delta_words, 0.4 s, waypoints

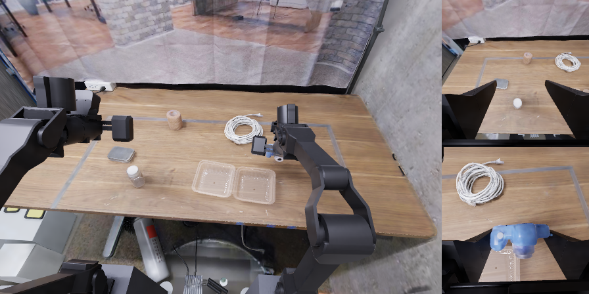R 201 591 479, 10 85 53, 98 0 -18, 78. L -301 416 428, 5 64 77, 100 -1 -6, 86. Camera 702, 0 76 65, 100 0 0

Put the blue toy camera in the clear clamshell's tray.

R left 84 down 29 near 79 ccw 2 close 41 L right 0 tipaway 0
